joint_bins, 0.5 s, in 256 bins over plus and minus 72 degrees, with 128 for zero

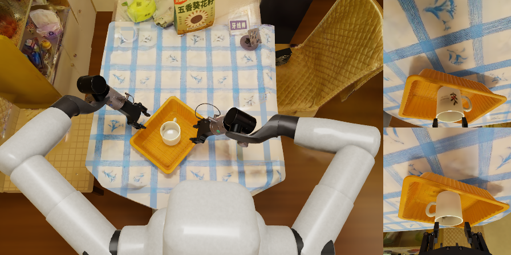R joints 91 37 -110 -106 -101 -38 -7, 386 11 146, 14 51 -85, -97 26 0, 45. L joints -101 47 130 -74 131 10 64, 438 206 145, -14 -51 -85, 96 -27 0, 45. Camera 33 38 1174, 34 -1 -94, -1 -100 1

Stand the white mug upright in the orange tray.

done
